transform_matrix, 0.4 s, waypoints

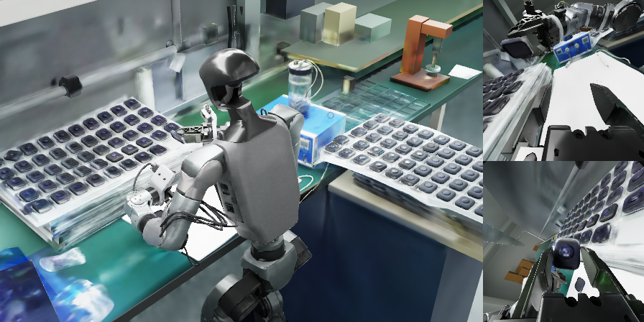R 306 -29 190, 63 78 -2, 43 -36 -83, 42. L 214 50 114, 13 -99 -10, -93 -8 -36, 59. Camera -911 885 1084, 61 -58 -54, -69 -72 0
right matrix: 0.651 0.429 0.626 0.306 -0.510 -0.363 0.779 -0.029 0.562 -0.827 -0.017 0.190; gripper: 0.042
left matrix: -0.352 -0.928 0.126 0.214 -0.134 -0.083 -0.987 0.050 0.926 -0.364 -0.095 0.114; gripper: 0.059

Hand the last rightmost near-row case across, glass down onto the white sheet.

right matrix: 0.759 0.466 0.454 0.265 -0.564 0.125 0.816 -0.028 0.324 -0.876 0.358 0.195; gripper: 0.028
left matrix: -0.531 -0.834 0.153 0.246 0.167 -0.280 -0.946 0.029 0.831 -0.476 0.287 0.172; gripper: 0.060
